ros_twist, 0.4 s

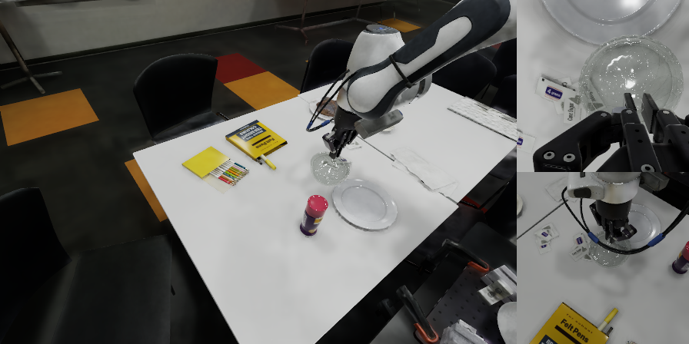R 561 -35 108, 0 0 -100, 9 100 0, 14. Camera 249 528 618, 53 -45 -72, -59 -80 7

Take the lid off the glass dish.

twist: {linear: {x: 0.000, y: 0.000, z: 0.000}, angular: {x: 0.00, y: -0.01, z: 0.00}}
gripper: {position: 0.000}
